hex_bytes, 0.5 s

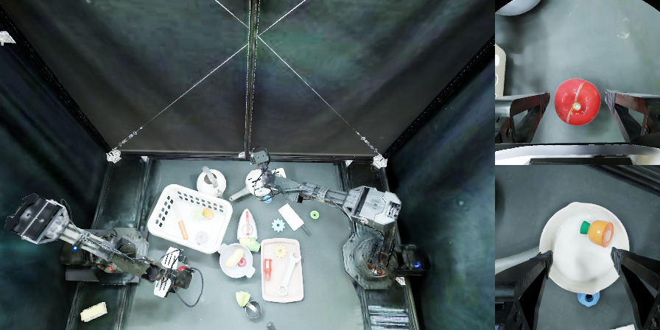R 75 1069 465, -20 87 44, 92 1 39, 60. L -203 1088 106, 44 90 -2, -26 11 -96, 60. Camera 1137, 2 89 45, 100 -2 0

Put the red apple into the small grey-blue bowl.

80080080080080080000079B80789F824738805000
